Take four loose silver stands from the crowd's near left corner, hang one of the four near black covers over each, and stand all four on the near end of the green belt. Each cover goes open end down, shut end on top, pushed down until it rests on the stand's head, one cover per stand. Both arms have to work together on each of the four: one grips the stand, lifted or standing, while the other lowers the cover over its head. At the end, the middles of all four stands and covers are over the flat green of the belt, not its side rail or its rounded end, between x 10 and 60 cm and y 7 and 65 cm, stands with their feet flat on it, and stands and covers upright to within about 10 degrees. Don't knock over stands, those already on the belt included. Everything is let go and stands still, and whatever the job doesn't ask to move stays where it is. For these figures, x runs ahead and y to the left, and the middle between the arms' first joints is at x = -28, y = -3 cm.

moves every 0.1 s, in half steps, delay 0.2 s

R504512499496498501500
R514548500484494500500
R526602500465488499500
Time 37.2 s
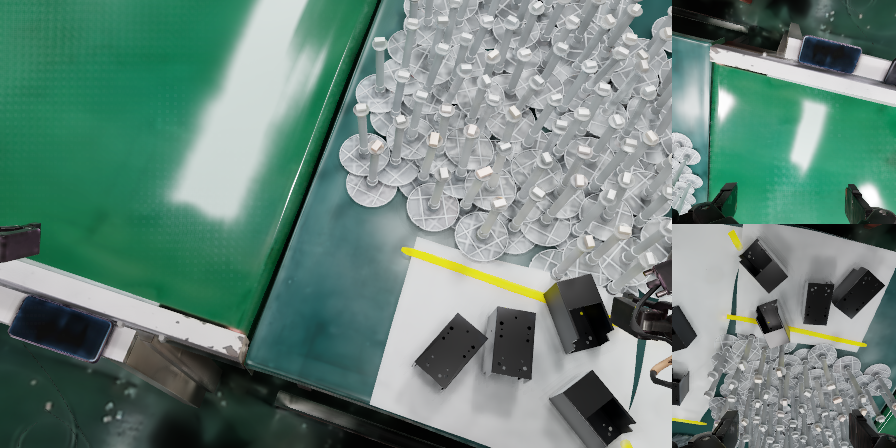C568 R588669296507587549401500513087 L406667319508587549401502512087

R536664499445478498500
R541720492424468493500
R540764482405456490500
R528714482422462491500
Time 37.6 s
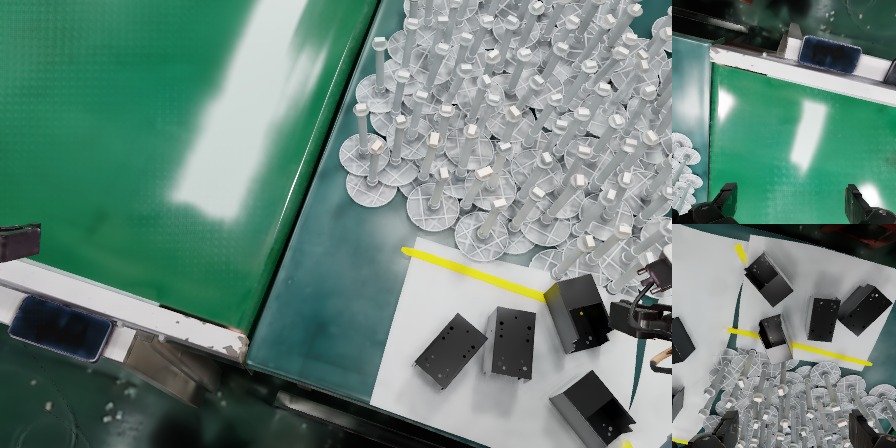C568 R590679296505592538400502508087 L406667319508587549401502512087

R520726473415454486500
R514726461408444481500
R509734454402434478500
R506728448399428475500
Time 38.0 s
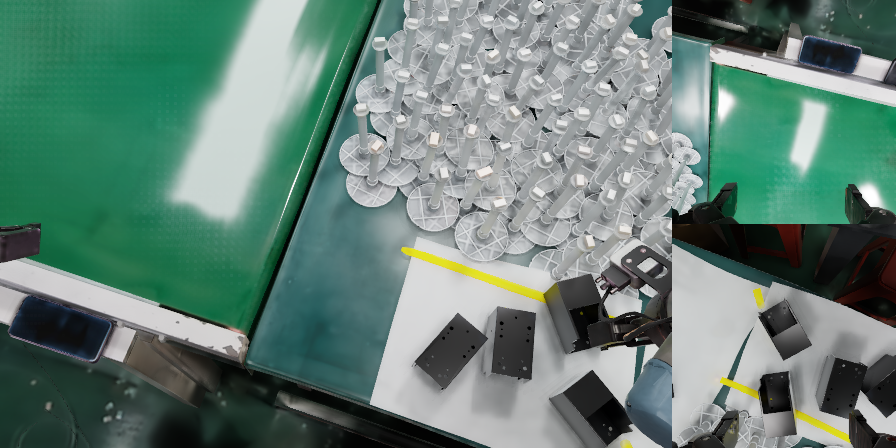C568 R594708294505600504401505490087 L406667319508587549401502512087

R505702449405428474500
R501662455418434476500
R501616465439448481500
R501574478460464488500
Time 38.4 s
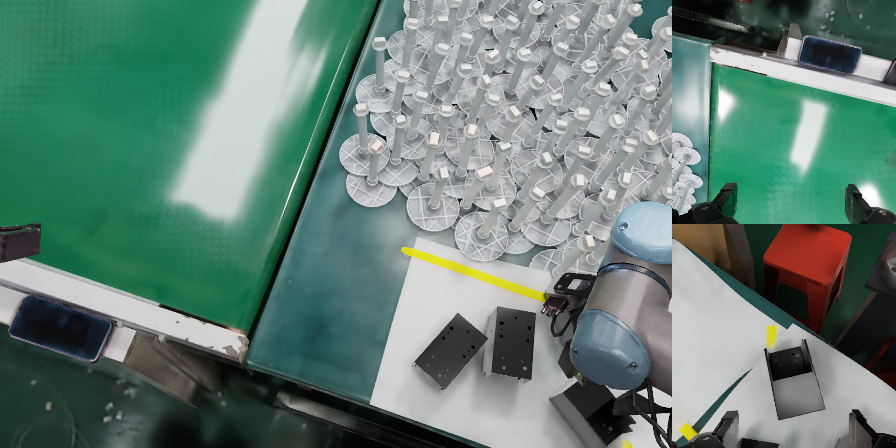C568 R595735288518593467408504461087 L406667319508587549401502512087

R500542488476478491500
R499522494487490496500
R500510498493494497500
R500504498
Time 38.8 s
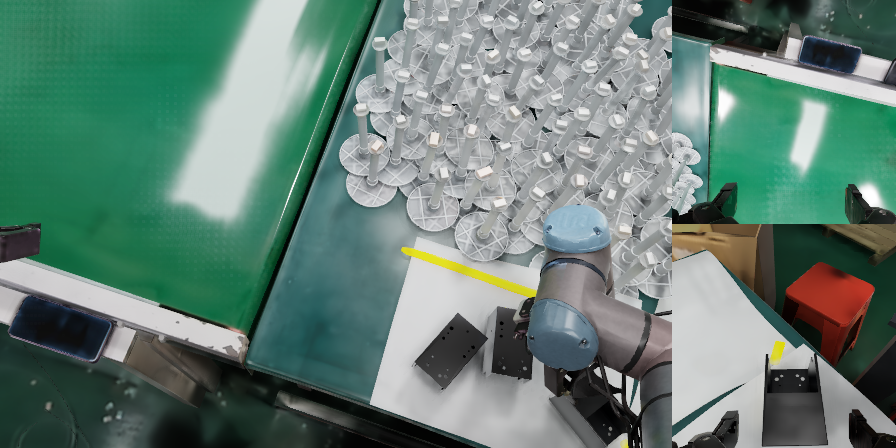C568 R596746285531583454417500445087 L406667319508587549401502512087

hold
hold
hold
L498502502500500502500
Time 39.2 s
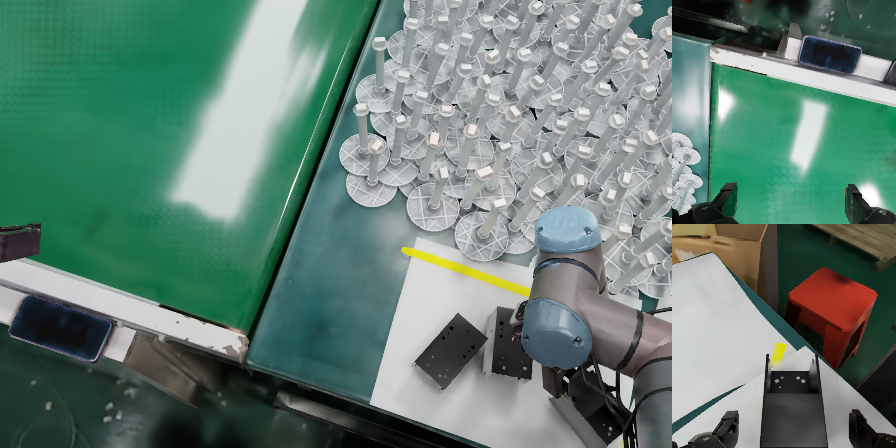C568 R596747285533582452418500443087 L406667319508587549401502512087

L492510511499498508500
L483520523496496517500
L471532539494494529500
L459542553490492542500
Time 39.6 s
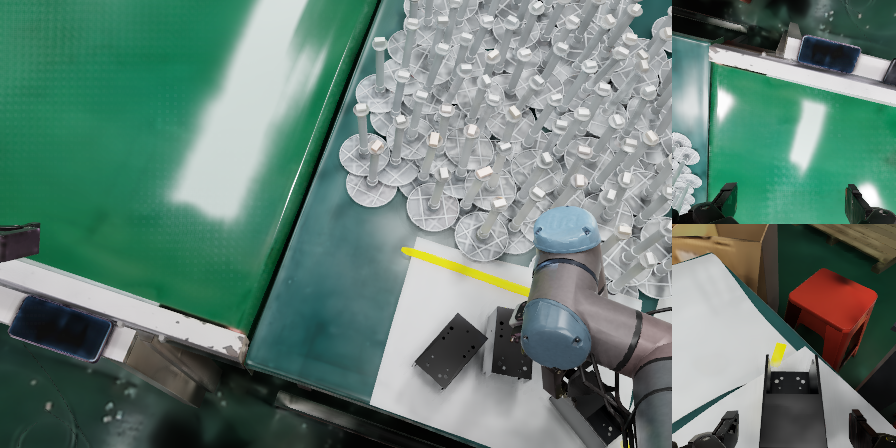C568 R596747285533581452418500443087 L405668319507587549401501512087

L449546568490492554500
L441548580490492566500
L437546592489494576500
L439538604491498586500
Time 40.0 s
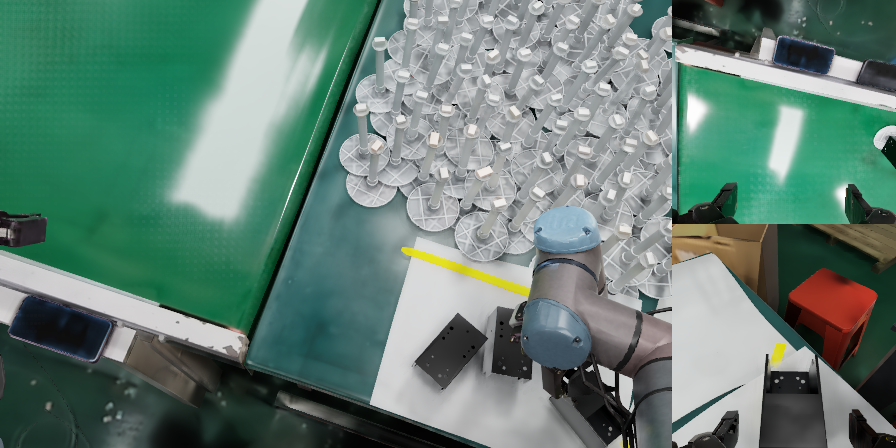C568 R596747285533582452418500443087 L401672325492589546401486509087

L444526613492502596500
L458510626493508602500
L478494635496514610500
L501480645499520613500
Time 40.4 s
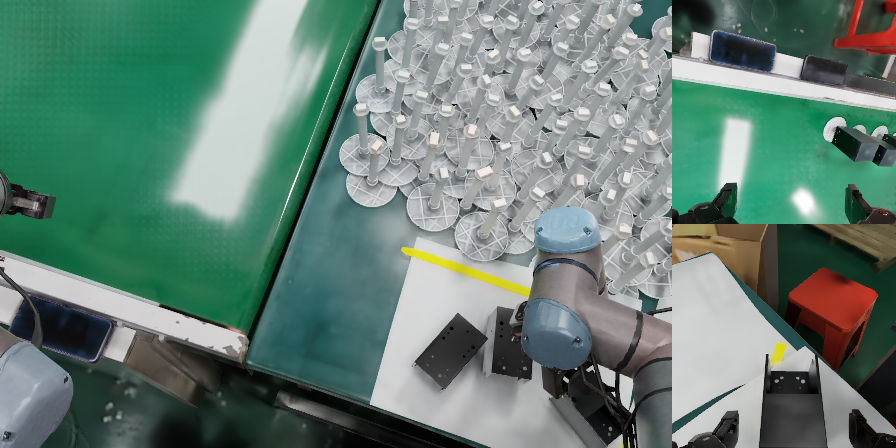C568 R596747285533582452418500443087 L393678337461582542412454509087

L531468653501526615500
L564460658505534615500
L599456661507540612500
L633458660508546608500
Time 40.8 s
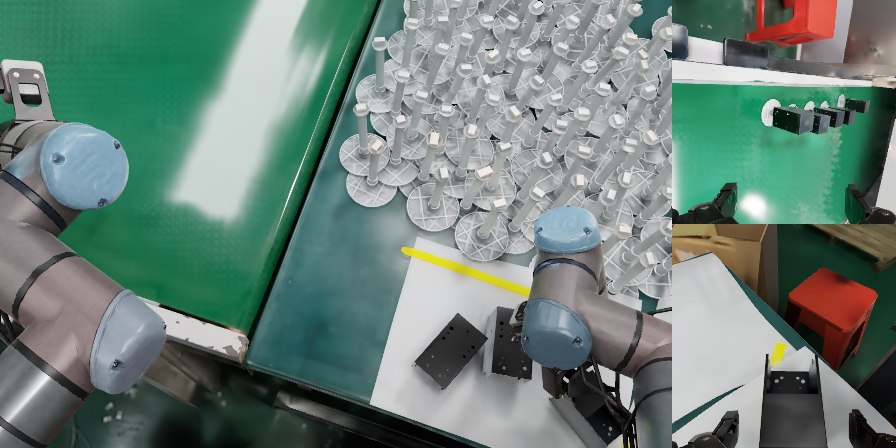C568 R596747285533582452418500443087 L392676354431557544443419515087

L662464654507550602500
L683474643508552596500
L697484628507552588500
L699496612508550580500
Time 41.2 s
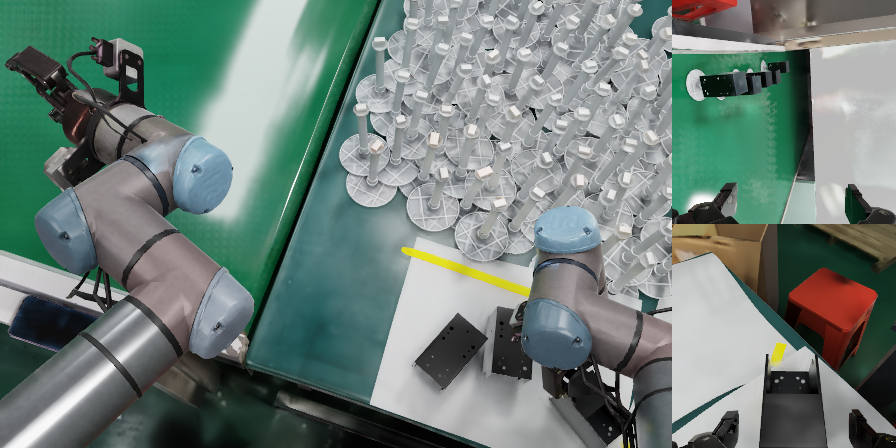C568 R596747285533582452418500443087 L405671373422521559487402518087

L692506593506548570500
L675512575507542558500
L648516557505536546500
L611514538503526532500
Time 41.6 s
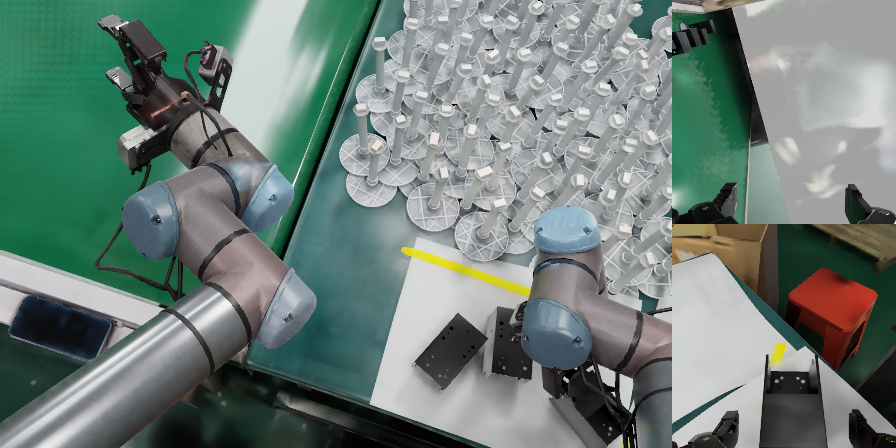C568 R596747285533582452418500443087 L427670387433494574525404514087

L572510524501518520500
L544508514500510512500
L523504507501506506500
L513502504
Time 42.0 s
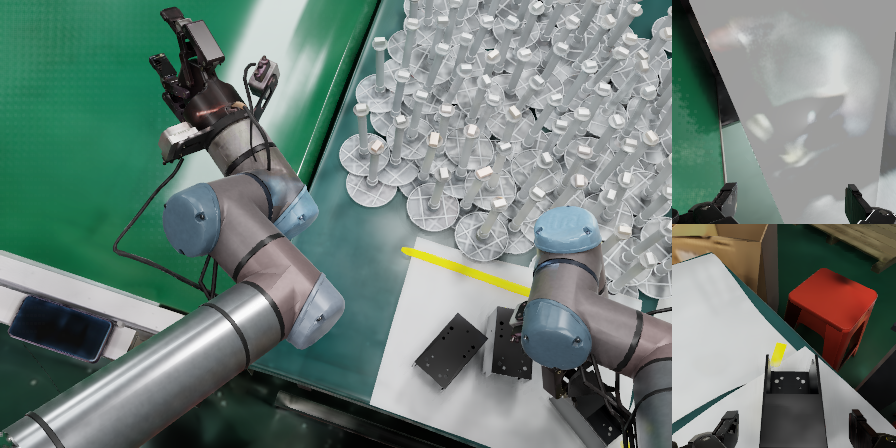C568 R596747285533582452418500443087 L442672392445483582540409509087

L507502503
L504502501
hold
hold
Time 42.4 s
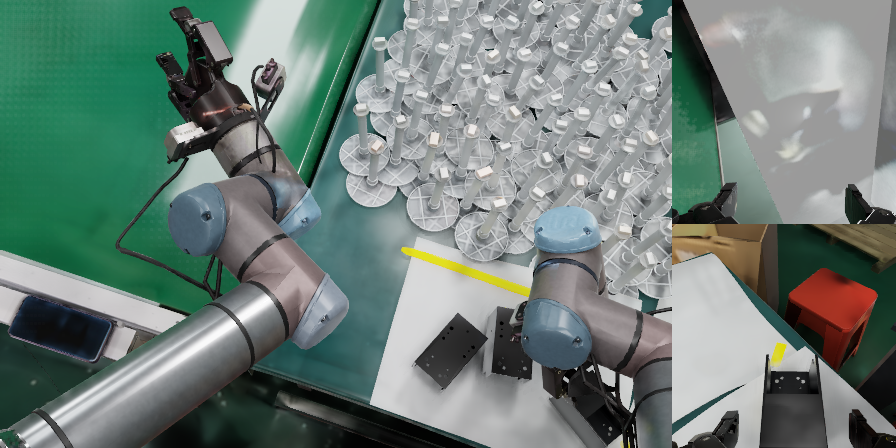C568 R596747285533582452418500443087 L444672393446482582542410508087

hold
L506502499498500502500
L521510503496506511500
L545526505489512524500
L578546509484522541500
L611570510476532556500
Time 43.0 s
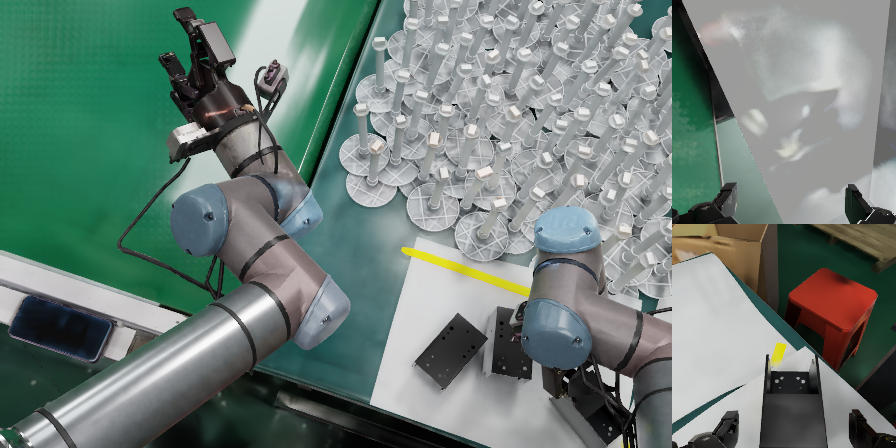C568 R596747285533582452418500443087 L445672393447482583544410508087

L645598507470542569500
L672630501463552580500
L692664488456560587500
L702698470451566592500
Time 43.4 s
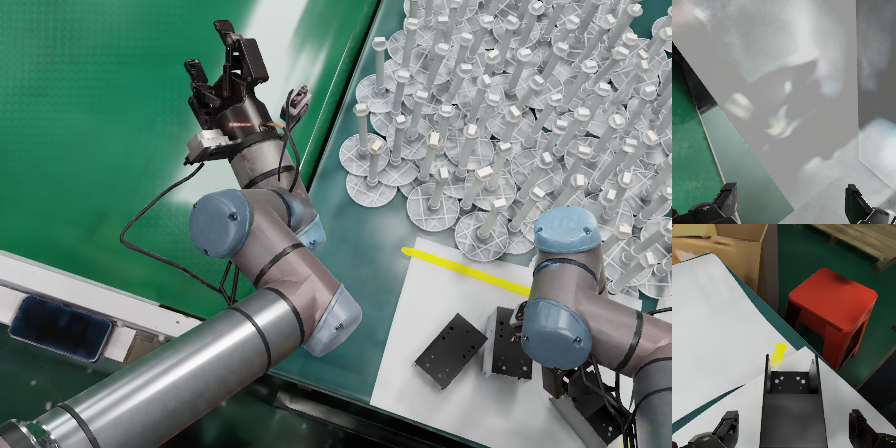C568 R596747285533582452418500443087 L457680394462479590562422509087

L657662471460552571500
L652684451456556571500
L646704432450558570500
L611664441460546557500
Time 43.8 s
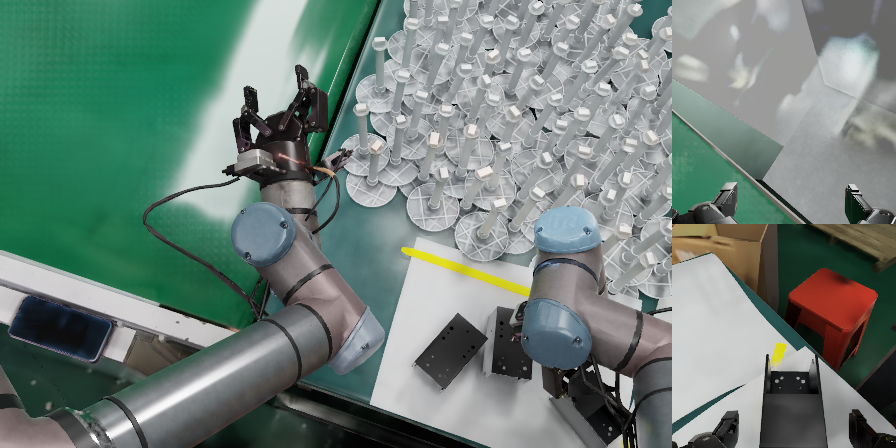C568 R596747285533582452418500443087 L480700392492488599587450501087

L609688419454552559500
L596700401450552560500
L588716382445554563500
L564672401455542549500
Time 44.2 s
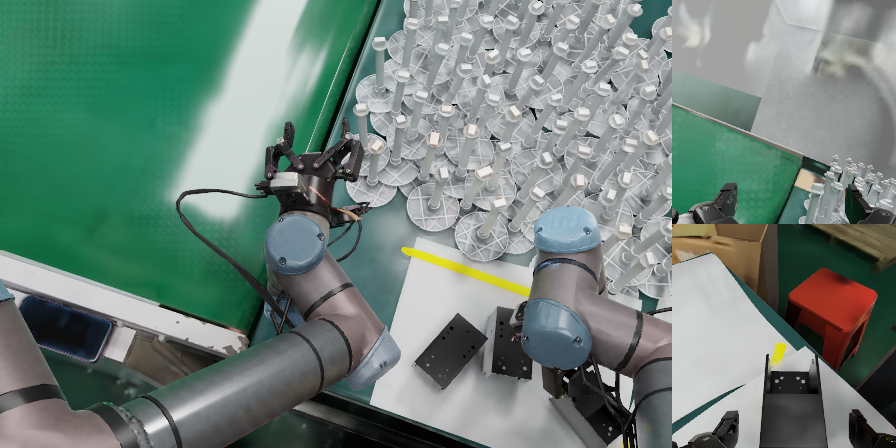C568 R596747285533582452418500443087 L495722385514508599596473488087

L549664396454540545500
L533646398458534541500
L522630404461530536500
L515602421470524529500
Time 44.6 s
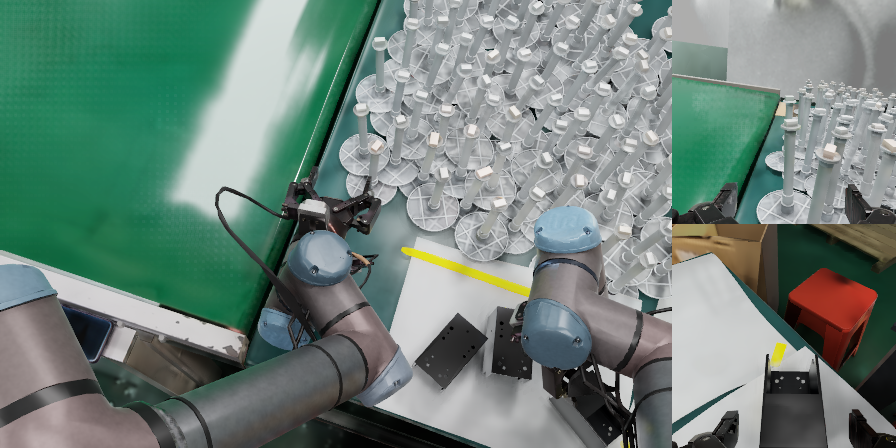C568 R596747285533582452418500443087 L505744372529532590596491473087

L506568445479516519500
L503540467488510512500
L499520482493504507500
L499510492
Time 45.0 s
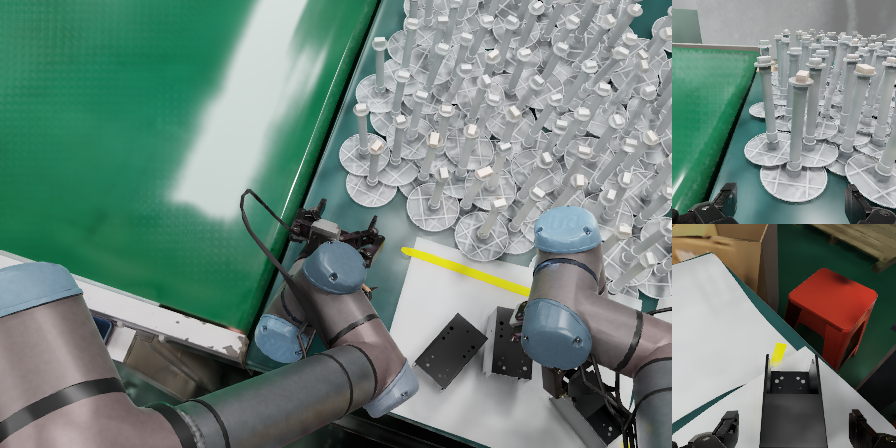C568 R596747285533582452418500443087 L507757363533548582593499463087

L499504496
hold
hold
hold
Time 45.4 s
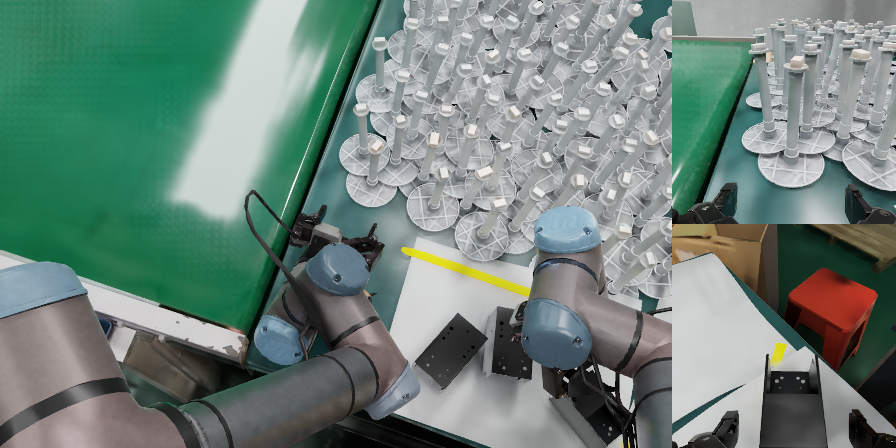C568 R596747285533582452418500443087 L507759361533550580592500462087

hold
hold
hold
L501502504500500500460
L503504508500500500460
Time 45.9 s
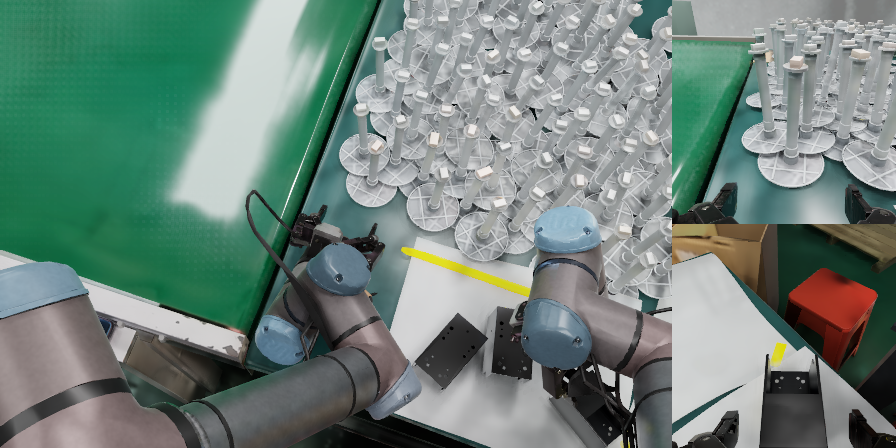C568 R596747285533582452418500443087 L507759361533550580593500462087

L506508515500500500460
L509512521
L512516528500502500469
L513518532500502500483
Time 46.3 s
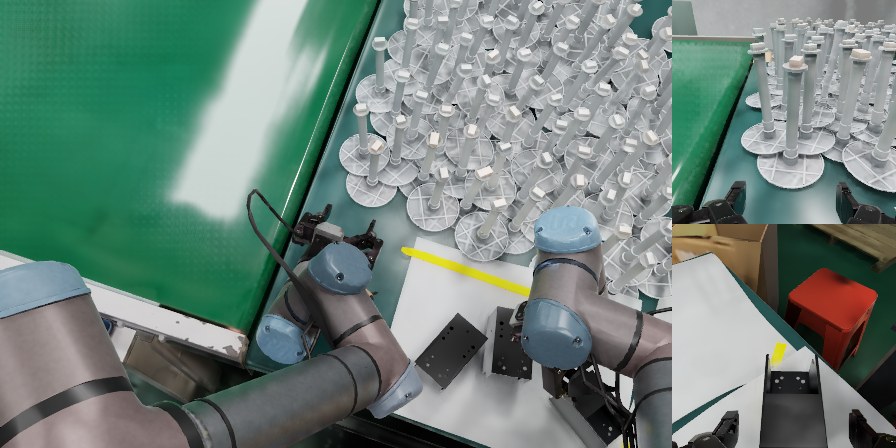C568 R596747285533582452418500443087 L508759362533550580593500462068

L515520536
L515520536
L516520538
L516520538
